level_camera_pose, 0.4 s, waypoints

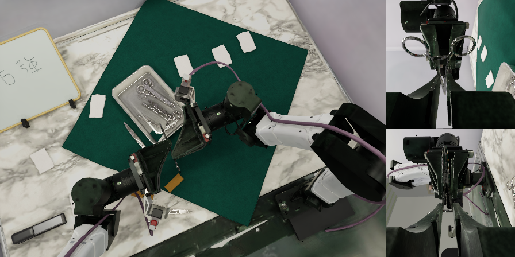R -39 591 81, -91 1 -42, 2 100 -1, 17. L -61 592 91, 91 1 42, 0 100 -1, 11. Camera 774, 0 97 22, 100 0 0
R490648270409501458502600499017 L485648273591501542500600499011

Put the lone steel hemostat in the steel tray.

R490648270409501458502600499034 L485648273591501542500600499000
